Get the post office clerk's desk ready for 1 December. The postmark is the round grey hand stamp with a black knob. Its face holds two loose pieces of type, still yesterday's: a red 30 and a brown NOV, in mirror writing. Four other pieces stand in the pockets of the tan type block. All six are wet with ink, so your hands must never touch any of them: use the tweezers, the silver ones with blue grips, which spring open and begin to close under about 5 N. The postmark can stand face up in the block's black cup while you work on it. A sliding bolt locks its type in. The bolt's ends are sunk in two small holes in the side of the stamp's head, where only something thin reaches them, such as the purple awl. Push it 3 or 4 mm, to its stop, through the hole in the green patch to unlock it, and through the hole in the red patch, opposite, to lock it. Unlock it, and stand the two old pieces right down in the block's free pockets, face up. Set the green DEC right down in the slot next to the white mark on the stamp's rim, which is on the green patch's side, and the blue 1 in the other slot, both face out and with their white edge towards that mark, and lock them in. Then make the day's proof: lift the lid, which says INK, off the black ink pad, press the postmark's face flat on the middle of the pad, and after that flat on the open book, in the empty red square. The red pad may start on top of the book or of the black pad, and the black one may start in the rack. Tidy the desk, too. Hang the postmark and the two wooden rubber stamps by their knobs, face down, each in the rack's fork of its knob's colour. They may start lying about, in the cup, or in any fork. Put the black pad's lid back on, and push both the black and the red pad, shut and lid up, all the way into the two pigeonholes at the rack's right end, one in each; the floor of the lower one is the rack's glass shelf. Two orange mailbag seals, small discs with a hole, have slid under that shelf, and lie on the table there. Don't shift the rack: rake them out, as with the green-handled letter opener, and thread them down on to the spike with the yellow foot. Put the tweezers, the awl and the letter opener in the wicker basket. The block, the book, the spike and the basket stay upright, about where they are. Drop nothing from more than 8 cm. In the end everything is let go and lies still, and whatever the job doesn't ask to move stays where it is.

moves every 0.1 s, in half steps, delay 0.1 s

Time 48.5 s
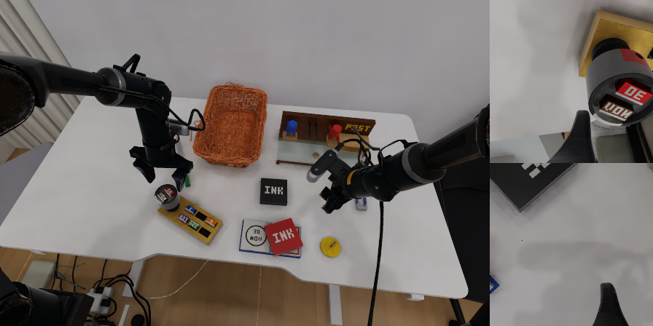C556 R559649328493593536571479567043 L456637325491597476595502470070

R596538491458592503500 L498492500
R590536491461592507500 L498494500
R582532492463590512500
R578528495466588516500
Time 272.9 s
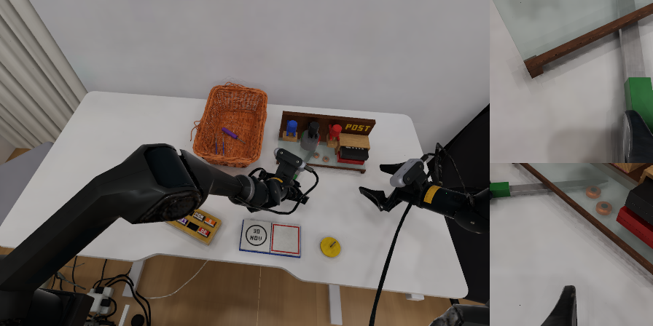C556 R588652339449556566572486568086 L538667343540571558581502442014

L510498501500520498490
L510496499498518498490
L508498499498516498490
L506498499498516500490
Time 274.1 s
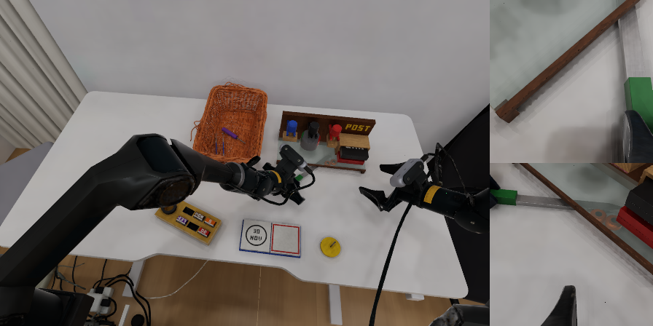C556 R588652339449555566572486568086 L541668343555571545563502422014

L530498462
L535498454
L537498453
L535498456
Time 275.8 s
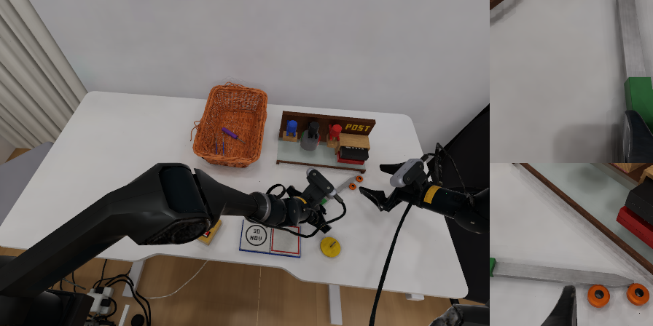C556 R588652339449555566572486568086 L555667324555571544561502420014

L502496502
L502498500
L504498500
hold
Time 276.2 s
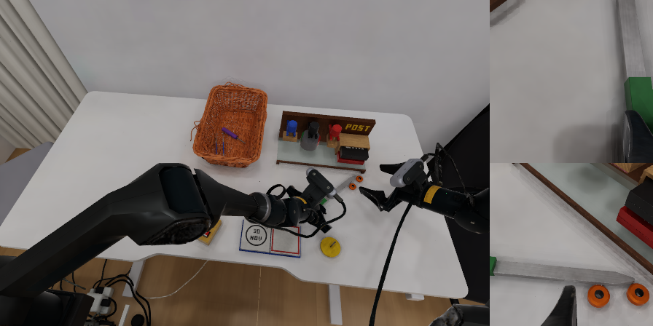C556 R588652339449555566572486568086 L555667324555571544561502421014

hold
hold
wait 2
L496478502
L493454507
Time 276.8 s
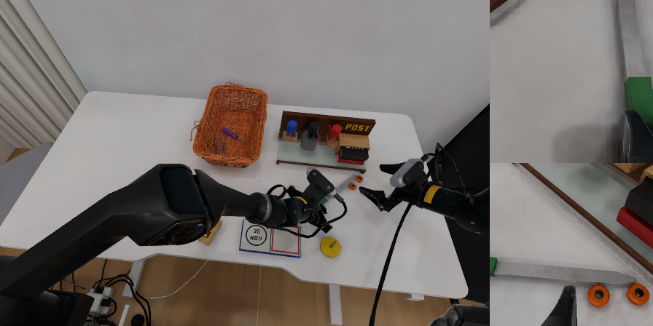C556 R588652339449555566572486568086 L556667324555571544562501421014

L461454495495502505490
L431462482489504511490
L396456472484502514490
L377442468482502516490
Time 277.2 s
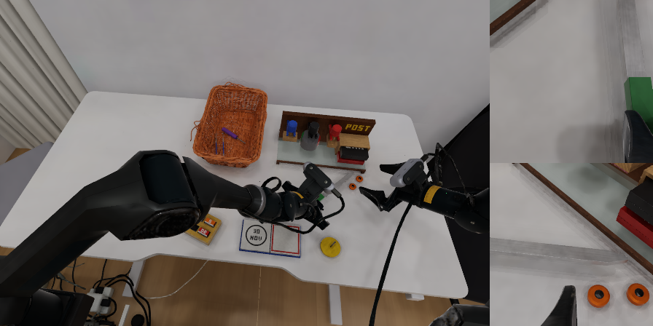C556 R588652339449555566572486568086 L549660323553573542561501421014

L364420472481500512490
L358408477483500510490
L351408483485496506490
L348412488485492506490
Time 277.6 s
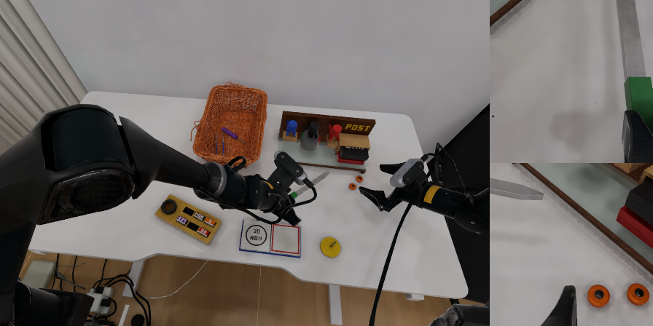C556 R588652339449555566572486568086 L528646319548580536562499421014

L343418502486486502490
L342424513486482502490
L346440544488474503490
L353454568488470503490
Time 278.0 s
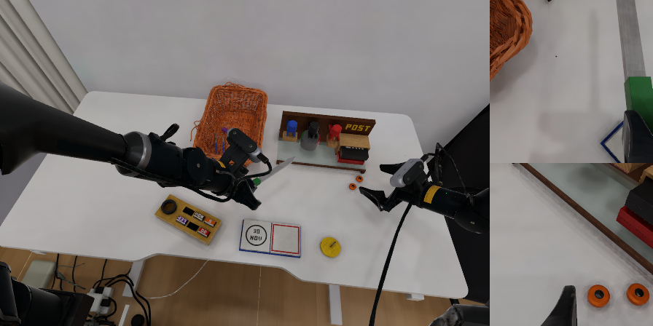C556 R588652339449555566572486568086 L501629322544582535569493428014

L381486605489468509490
L406512626488468514490
L445536646490474515490
L472552652494478515490
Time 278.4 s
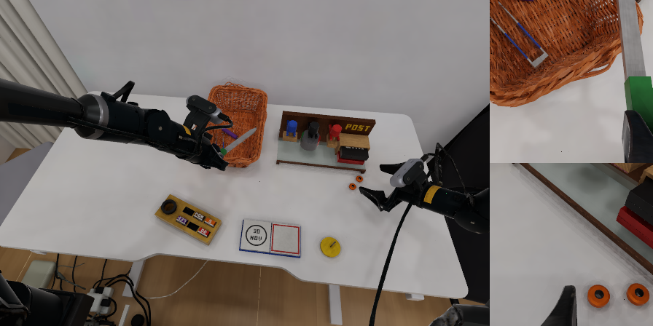C556 R588652339449555566572486568086 L486627344534585539582494443014

L496564650497484512490
L507570646499486510490
L510576622503490508490
L512580597505492505490
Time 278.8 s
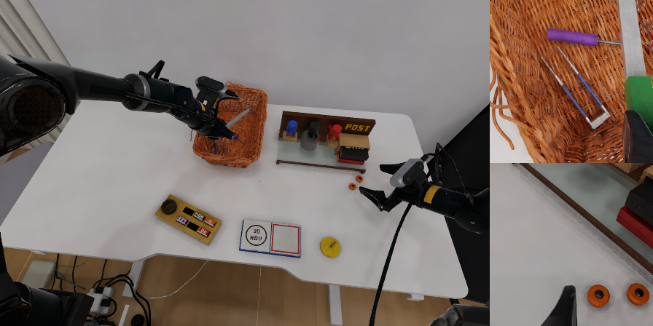C556 R588652339449555566572486568086 L488637367527586542586498449014

L502576554502496504490
L495570525
L491542509
L493518507
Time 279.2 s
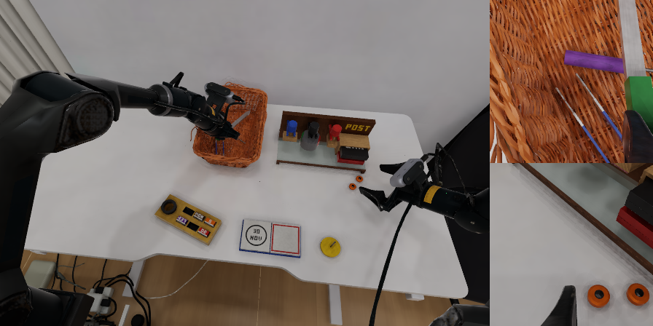C556 R588652339449555566572486568086 L489650375524587543587501450014

L495502509
L495498509
L493498507502498500514
L493500505500498500512
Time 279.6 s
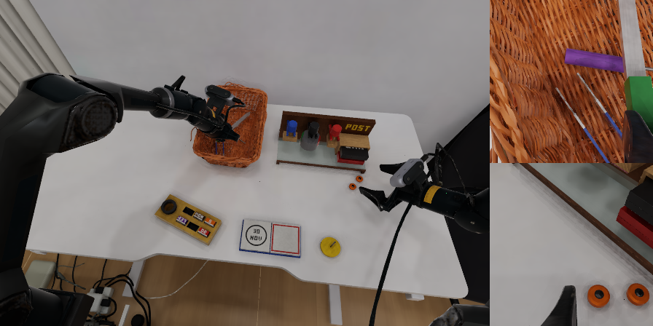C556 R588652339449555566572486568086 L489651375525586544587501450016

L492500503500500500509
L494502501
L496502498
hold
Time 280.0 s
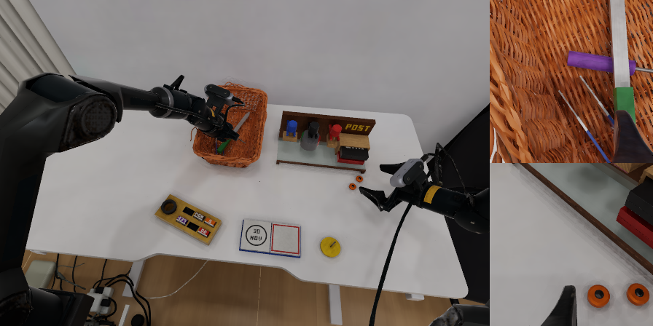C556 R588652339449555566572486568086 L489651376525586544587501450025

hold
hold
hold
hold
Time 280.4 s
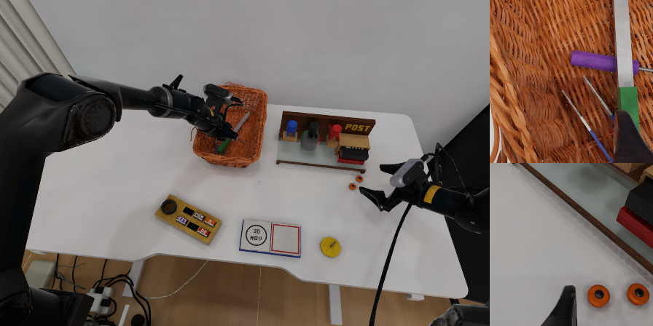C556 R588652339449555566572486568086 L488651376525586544587500451025

hold
hold
R498500502488512501460 L500480496
R494502503476524503460 L498456496
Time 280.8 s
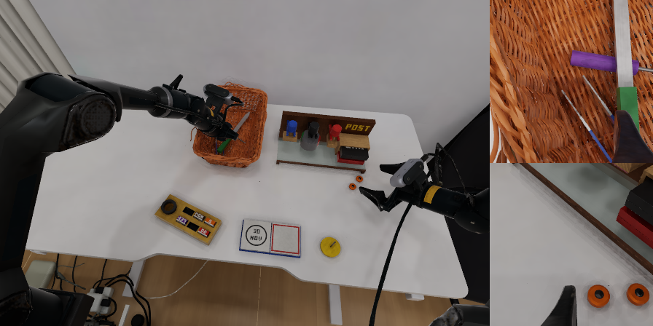C556 R589652339449556566573487567072 L488650376525586544587500451025

R488498501458544501468 L498444496
R480494502443560499487 L497442494
R480488500441572497500 L497464494
R484484500443582497500 L497484494
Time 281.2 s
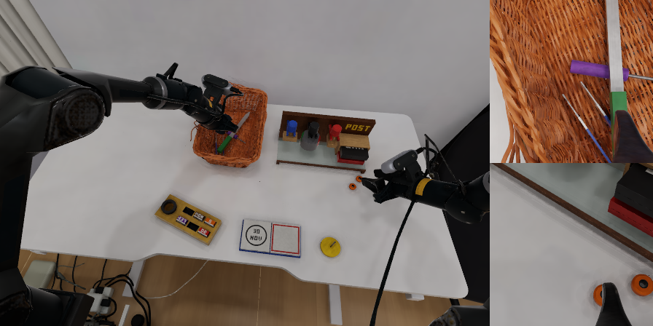C556 R587652340464570562586499551040 L489642377525586545587500451025

R489492491445586498500 L497498494
R494502485448590500500 L497500494
R494518483452592504500 L500498496
R494524487456592503500 L500500496
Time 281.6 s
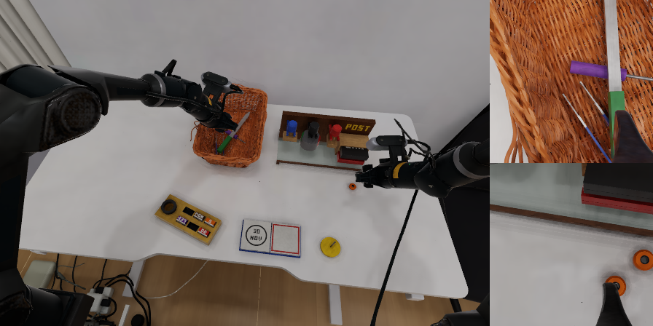C556 R585652339494589545600506500040 L488641376525586544587500451025

R493536495462592501500 L500498496
R491552495464590500500
R490552497472574501500
R488540501482556500500
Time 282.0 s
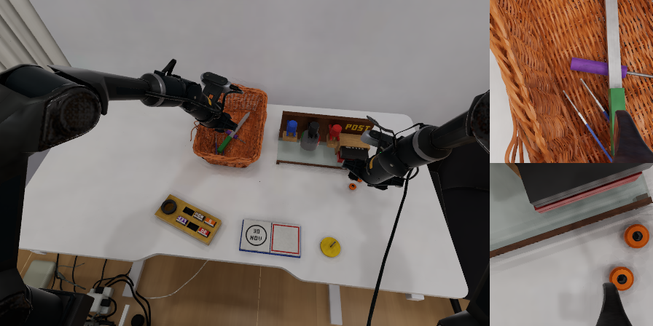C556 R584658340510595528590503457040 L488641376525586544587500451025

R490520501490532499500
R494508499494516499500
R498502496496506498500
R499502494
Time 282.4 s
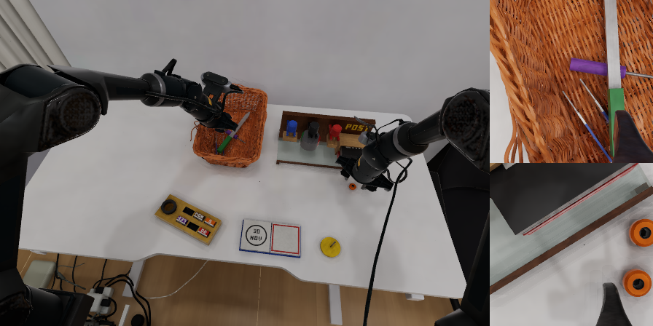C556 R582661341514597522581502441040 L488641376525586544587500451025

R499500494
R499500494
hold
hold
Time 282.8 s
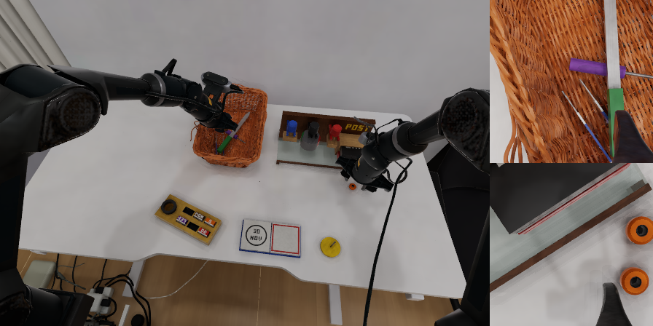C556 R582661340515597520581500441040 L488641376525586544587500451025

hold
hold
hold
R502520502
R502538502
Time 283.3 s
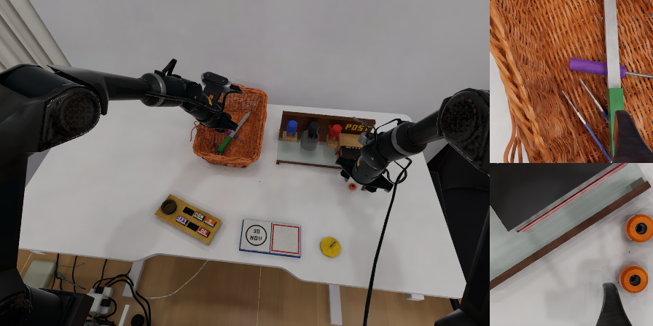C556 R582662340515597520580500441040 L488641376525586544587500451025

R502542502
R502534504
R501522508
R499516510
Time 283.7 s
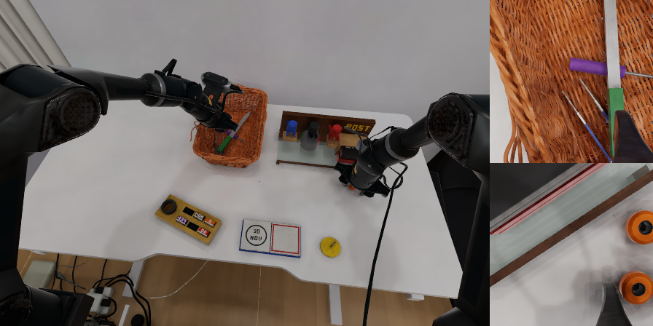C556 R583668339516597518580498440040 L488641376525586544587500451025

R499510508502500502487
R499504506502500502487
R498504502502500500493
R500504500
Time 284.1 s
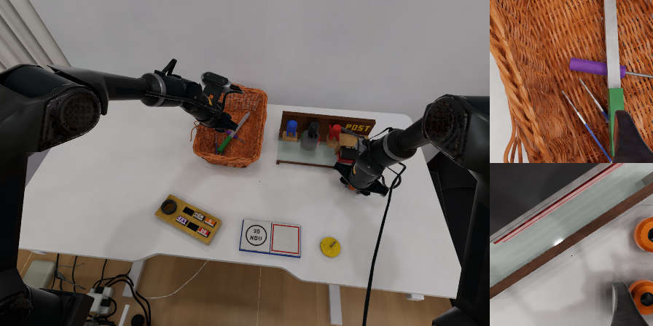C556 R583669340516597519580498440028 L488641376525586544587500451025

hold
R498504498
R498504498498498502485
R498504498498498502485
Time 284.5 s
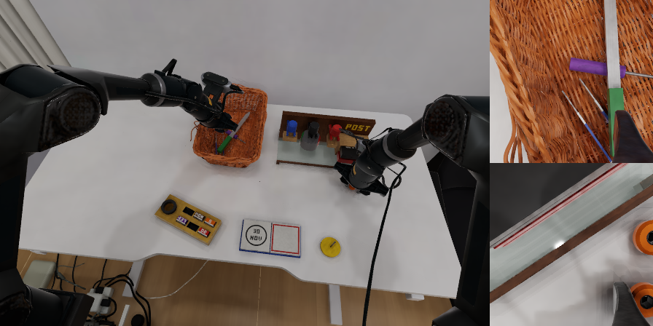C556 R583669341517597520580499440023 L488641376525586544587500451025

R500504496498498500492
R502502496500500500493
R502502496500500500493
R502504496498500500493
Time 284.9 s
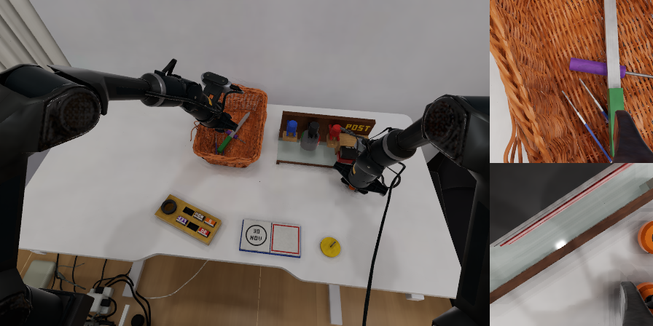C556 R583669341516597520580499441019 L488641376525586544587500451025

R499504494
R500502496
R500502496
R500502496
